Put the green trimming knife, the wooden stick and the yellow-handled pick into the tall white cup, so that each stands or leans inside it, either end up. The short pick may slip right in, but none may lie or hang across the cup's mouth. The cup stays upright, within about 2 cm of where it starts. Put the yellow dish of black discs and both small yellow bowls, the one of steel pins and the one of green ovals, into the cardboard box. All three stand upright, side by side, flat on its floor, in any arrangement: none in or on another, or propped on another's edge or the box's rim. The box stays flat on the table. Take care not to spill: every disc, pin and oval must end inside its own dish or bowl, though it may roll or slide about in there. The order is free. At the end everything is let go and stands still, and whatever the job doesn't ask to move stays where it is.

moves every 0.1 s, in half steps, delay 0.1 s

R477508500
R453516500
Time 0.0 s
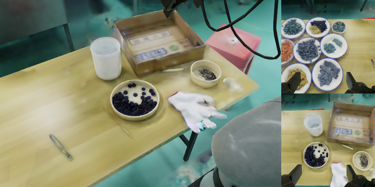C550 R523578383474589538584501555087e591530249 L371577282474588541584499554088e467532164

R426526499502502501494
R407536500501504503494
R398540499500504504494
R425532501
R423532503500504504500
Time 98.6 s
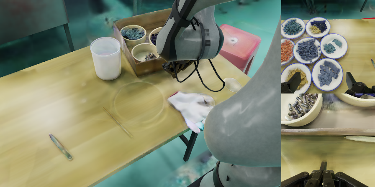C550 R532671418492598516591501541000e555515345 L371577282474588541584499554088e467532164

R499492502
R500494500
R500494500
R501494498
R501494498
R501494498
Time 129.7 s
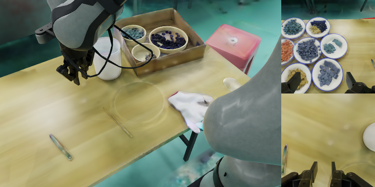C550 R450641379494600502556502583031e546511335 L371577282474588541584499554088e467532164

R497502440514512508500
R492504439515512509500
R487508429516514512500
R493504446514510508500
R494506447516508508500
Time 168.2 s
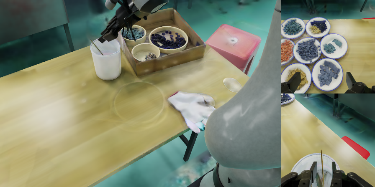C550 R461636432430571508510499599033e546516345 L371577282474588541584499554088e467532164

R513376487496504465517
R506390487498504468509
R501432491498504480507
R497468501499504490500
R495494509
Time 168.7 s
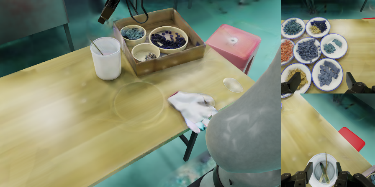C550 R465612429447585507511499599049e547508329 L371577282474588541584499554088e467532164

R494506510
R492508509
R488506509
R486506508
R488504509
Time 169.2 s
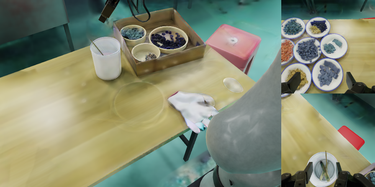C550 R466612430449585507512499599049e548508328 L371577282474588541584499554088e467532164

R488504512
R492502514
R494500513
R497498510
R499498506
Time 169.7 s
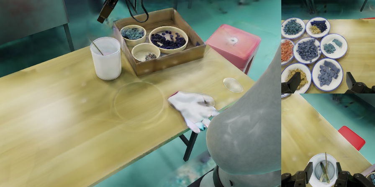C550 R464613430448585506512500599049e547508329 L371577282474588541584499554088e467532164

hold
hold
hold
hold
hold
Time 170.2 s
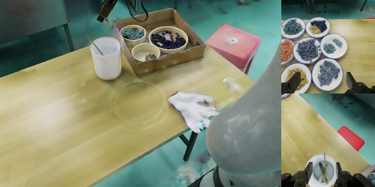C550 R464612431448585507512499599049e547508330 L371577282474588541584499554088e467532164

hold
hold
hold
hold
hold
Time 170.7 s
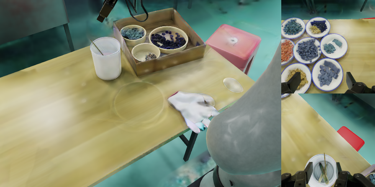C550 R464612431448585507512499599049e547508330 L371577282474588541584499554088e467532164

hold
hold
hold
hold
hold
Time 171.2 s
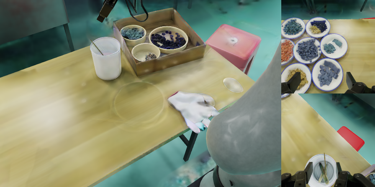C550 R464612431448585507512499599049e547508330 L371577282474588541584499554088e467532164

done
